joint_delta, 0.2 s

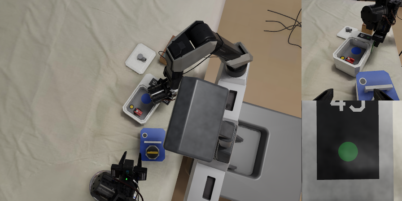R joints 41 115 -43 4 -13 59, 210 -152 59, 0 0 -100, -31 -95 0, 8. L joints -20 87 -54 17 -31 55, 282 142 243, 11 -68 -73, -98 -18 1, 46. Camera 235 71 1062, 5 -17 -98, -96 -28 0

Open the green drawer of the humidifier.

R500500500500500500492 L524519470544457580502
